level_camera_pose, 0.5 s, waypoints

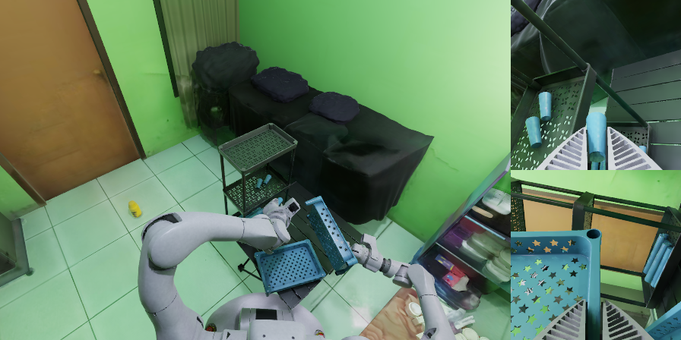R 321 1002 570, -90 -8 43, 1 98 19, 13. L 118 892 668, 13 58 81, 65 56 -51, 17. Camera 1187, 2 72 70, 100 -2 0
R580750392410492543501598519013 L529723417513558581565556449017

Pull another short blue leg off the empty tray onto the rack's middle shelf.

R580750392410492543501598519000 L525718422501560580568559455004
